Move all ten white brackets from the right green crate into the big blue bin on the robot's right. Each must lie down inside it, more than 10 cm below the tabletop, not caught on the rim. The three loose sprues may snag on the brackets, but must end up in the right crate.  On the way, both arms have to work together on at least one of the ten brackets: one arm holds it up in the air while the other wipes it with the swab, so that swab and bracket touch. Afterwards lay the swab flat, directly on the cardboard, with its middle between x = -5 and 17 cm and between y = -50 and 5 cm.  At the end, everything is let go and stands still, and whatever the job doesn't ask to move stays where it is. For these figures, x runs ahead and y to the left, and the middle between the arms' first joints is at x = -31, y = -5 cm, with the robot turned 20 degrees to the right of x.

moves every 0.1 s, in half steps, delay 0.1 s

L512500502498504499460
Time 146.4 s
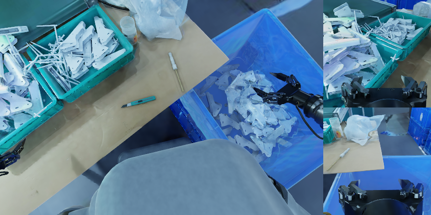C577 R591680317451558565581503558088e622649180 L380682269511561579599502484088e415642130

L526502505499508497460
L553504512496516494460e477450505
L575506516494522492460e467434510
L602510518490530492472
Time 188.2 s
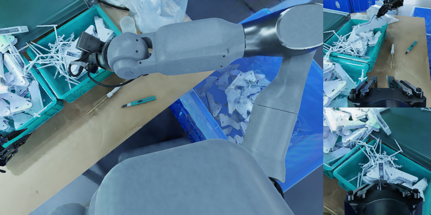C577 R441663330439572534526477594002e575595309 L401669271542564564583501444021e410572157

R634464553544472458499e550362392
R640468549541472461499
R644478537535476466499
R642486524528478467499e573456405
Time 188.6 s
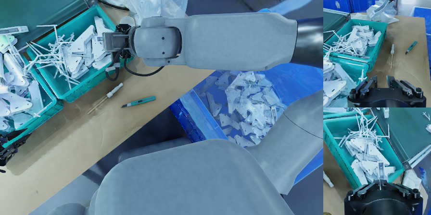C577 R469656341453575547494444583002e588572289 L401669271542564564583501444021e410572157

R641494509523478472499e572462396
R645494508519480475499
R646504496512484479499
R644506489508486482499
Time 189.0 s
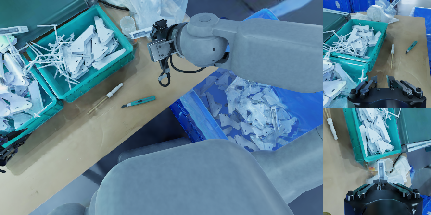C577 R499654344460576552469436570002e606569269 L401669271542564564583501444021e410572157

R641512479505486487499e598552401
R638514476501488490499e597576403
R638514476500490489499
R636514475500490489499
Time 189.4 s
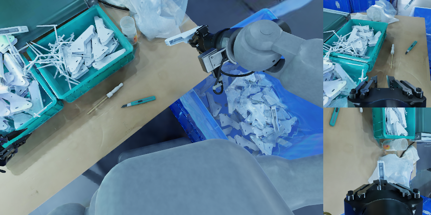C577 R526656341463578551455437564002e624579252 L401669271542564564583501444021e410572157

R635516477501492492499
R635518477503494492499e524544383
R636530482504498495499e494498377
R637540484505502498499
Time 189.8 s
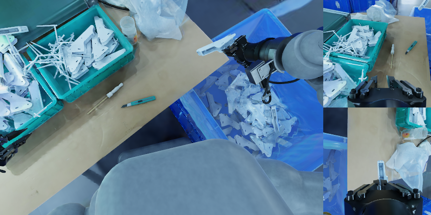C577 R554660335466581548445441559002e636595230 L401669271542564564583501444021e410572157

R634560481504508501499
R627574483505514504499
R612594484507520509499
R600604486510526514499
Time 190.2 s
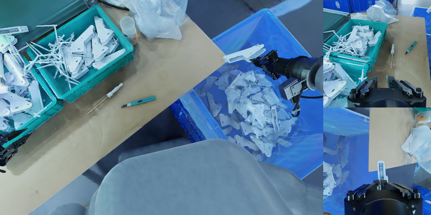C577 R584674332468577555448437558002e631591209 L401669271542564564583501444021e410572157

R586620485511532518499e499500497
R575628490511534523499e510506525
R557642488510536525499
R551644492510540525499
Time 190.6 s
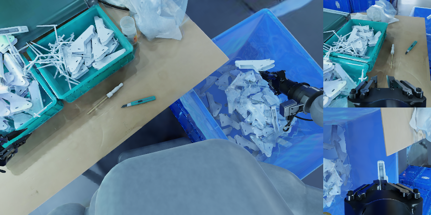C577 R600698331472565570472424559002e632594210 L401669271542564564583501444021e410572157

R539646492512540527499
R538646494514542528499e538580621
R537650492514542528499e527596647
R540654489510542527499
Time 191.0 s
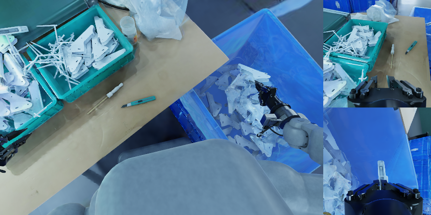C577 R606726332482550585508415552002e639610231 L401669271542564564583501444021e410572157

R541644491509538522499
R534630495512532519499
R526614492508522513499
R522602493502514507499
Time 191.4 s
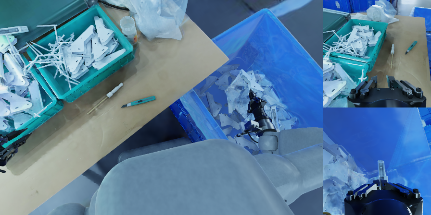C577 R611751331497540591535415539002e637633259 L401669271542564564583501444021e410572157

R520578496502508501499e476576521
R511562498e485562501
R516542497
R511526500
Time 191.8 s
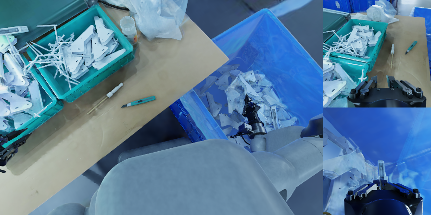C577 R613768331501539592540416535002e631650267 L401669271542564564583501444021e410572157

R508512501
R507504498
R507500498
R507500498
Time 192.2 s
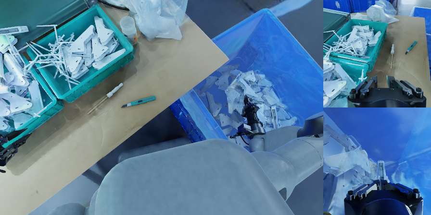C577 R613772331501539592540415535002e630653268 L401669271542564564583501444021e410572157

R506500500
R504500499
R503500499
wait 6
R501500498499500502534
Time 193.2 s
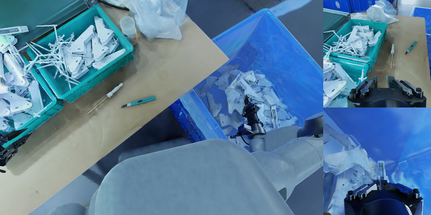C577 R614772331502539592540415535002e630653268 L401669271542564564583501444021e410572157

R501500498499500502534
R501502490494500500526
R501504479485500499508
R500492464470500500500
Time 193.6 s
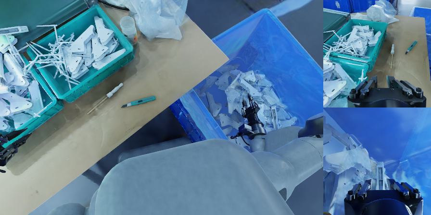C577 R614772329502542591540417538034e631650266 L401669271542564564583501444021e410572157

R497480453460500501500
R482430460466496505500
R460392469475488512500
R438376478488476521500
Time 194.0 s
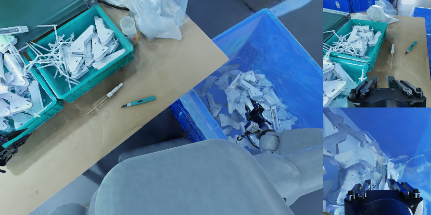C577 R613764320498564577539430560035e638630255 L401669271542564564583501444021e410572157

R415376483501466528500
R409384487503462522500e493412442
R406390495503462516500e486422461
R394400501503458510500
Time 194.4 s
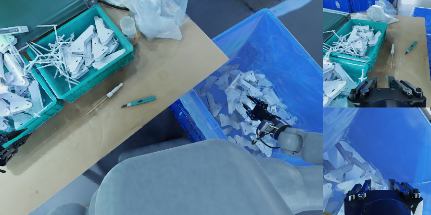C577 R597739317469563571533437570035e640609237 L401669271542564564583501444021e410572157

R389404508503456503500
R384408517504456499500
R382410522506454496500
R379414526507454492500e497494503
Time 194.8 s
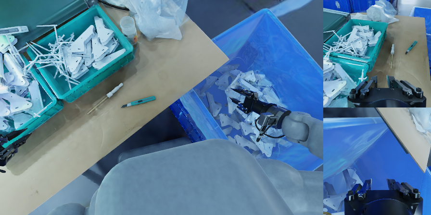C577 R575721319447562558510437577035e638601231 L401669271542564564583501444021e410572157

R378416529510454491500e503506516
R374424526506454487500
R377424531508454488500
R376420535510454489500
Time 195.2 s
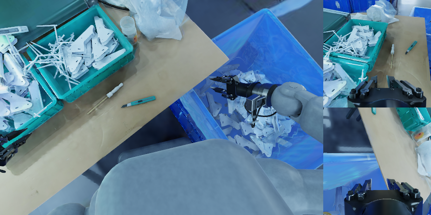C577 R554707324437565542482435574035e638603233 L401669271542564564583501444021e410572157

R380424534509456486500
R381422539511456487500
R380422541511456487500
R380426545510460484500
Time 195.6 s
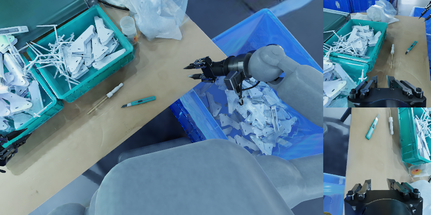C577 R525691330433572520448436557035e637628255 L401669271542564564583501444021e410572157

R378428546510462482500e386634681
R374432547511464481500e355588678
R372438546511466481500
R375452550513472475500
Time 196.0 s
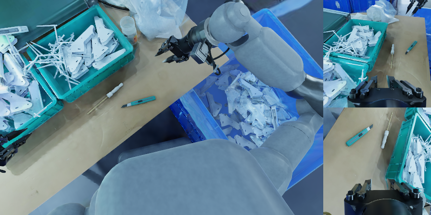C577 R499678339441580506425443534035e614649290 L401669271542564564583501444021e410572157

R373462549512476470500
R372480551514484465500e346372595
R378492559521492459500e338352569
R392510560521500459500
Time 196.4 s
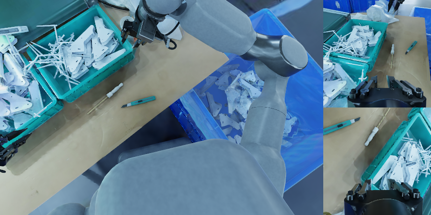C577 R471672348460591507410459515035e580635314 L401669271542564564583501444021e410572157

R399518558520504460500
R423536550516504467500e356430499
R440540545513504475500e382454486
R471546541507504486500
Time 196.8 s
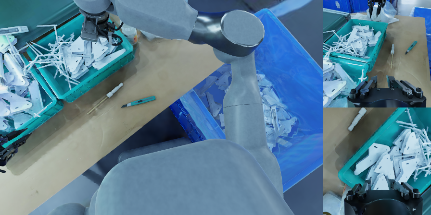C577 R450677356484597519402482511035e548617318 L401669271542564564583501444021e410572157

R482546528505502493500
R499536521502504494500
R497528508e489476494
R500512506e499470496
